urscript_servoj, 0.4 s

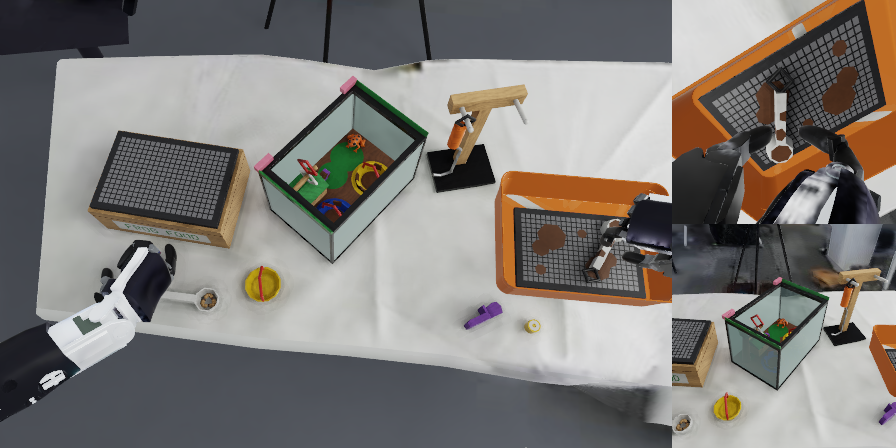R joints -67 -60 93 -47 50 -39 -26, 428 -395 66, 14 13 -98, 45 88 18, 24, tips 20 3 148, 13 50 146, 0 30 93, -13 21 91, -33 33 92. L joints -14 69 -44 -112 -100 11 -38, 340 303 32, 51 31 -80, 53 -85 1, 79, tips 18 -21 148, 28 80 137, 28 31 78, 40 30 74, 52 31 72. Camera 143 -19 770, 37 5 -93, 12 -99 0
servoj([-1.1622, -1.0501, 1.6166, -0.8130, 0.8656, -0.6845, -0.4526]) # right
rq_move(190) # right
set_thumb([0.020, 0.003, 0.148]) # right
set_index([0.013, 0.050, 0.146]) # right
set_middle([0.000, 0.030, 0.093]) # right
set_ring([-0.013, 0.021, 0.091]) # right
set_little([-0.033, 0.033, 0.092]) # right
servoj([-0.2374, 1.2054, -0.7746, -1.9538, -1.7429, 0.1954, -0.6638]) # left
rq_move(40) # left
set_thumb([0.018, -0.021, 0.148]) # left
set_index([0.028, 0.080, 0.137]) # left
set_middle([0.028, 0.031, 0.078]) # left
set_ring([0.040, 0.030, 0.074]) # left
set_little([0.052, 0.031, 0.072]) # left

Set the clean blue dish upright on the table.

rq_move(174) # right
servoj([-0.2449, 1.1881, -0.7783, -1.9217, -1.7482, 0.1933, -0.6443]) # left
rq_move(48) # left
